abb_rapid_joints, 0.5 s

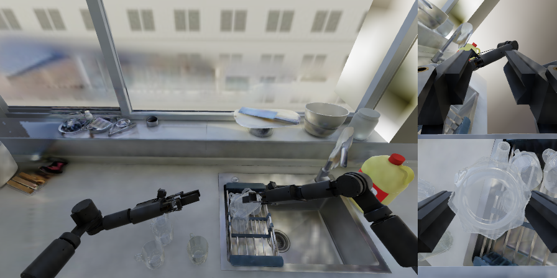R joints -68 63 69 -96 59 72 14, 559 -170 138, 36 58 -74, 24 -82 -52, 67. L joints -101 -93 101 -67 -108 71 66, 504 41 251, 18 -96 23, -76 1 65, 33. Torso joints 309. Base. Camera 116 0 805, 78 -1 -63, 0 -100 0
T_ROB_R: MoveAbsJ [-68.1,62.6,69.4,-95.7,58.6,71.5,13.6], vmax, fine, tool0;
T_ROB_R: g_MoveTo 66.5;
T_ROB_L: MoveAbsJ [-101.2,-92.7,101.4,-66.7,-108.0,71.5,65.7], vmax, fine, tool0;
T_ROB_L: g_MoveTo 33.4;
Set_torso [309.1];
Set_base [0.0,0.0,0.0];

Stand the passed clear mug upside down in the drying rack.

T_ROB_R: MoveAbsJ [-61.5,61.8,63.6,-90.7,56.6,74.4,-1.4], vmax, fine, tool0;
T_ROB_R: g_MoveTo 26.0;
T_ROB_L: MoveAbsJ [-100.8,-91.8,101.4,-68.3,-108.3,71.5,64.5], vmax, fine, tool0;
T_ROB_L: g_MoveTo 34.5;
Set_base [-0.1,0.0,0.0];
